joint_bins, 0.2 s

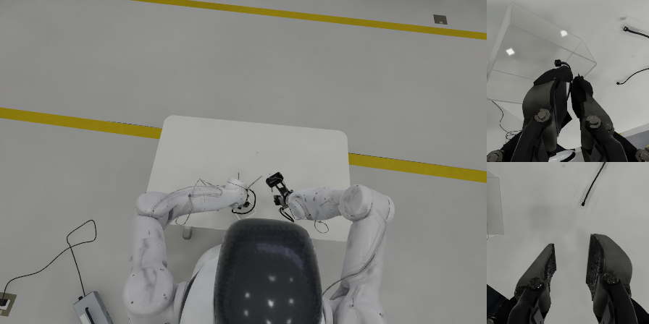R joints 8 -80 -70 -88 41 8 -9, 463 -101 101, 41 34 -85, 63 -78 -1, 29. L joints 28 -69 11 -76 -121 28 42, 433 50 71, 21 -16 -96, 94 -24 24, 0. Camera 26 37 1359, 42 3 -91, 10 -99 2

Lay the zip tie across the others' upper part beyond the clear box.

127 126 130 126 129 131 127 64 126 132 129 134 132 129 124 0
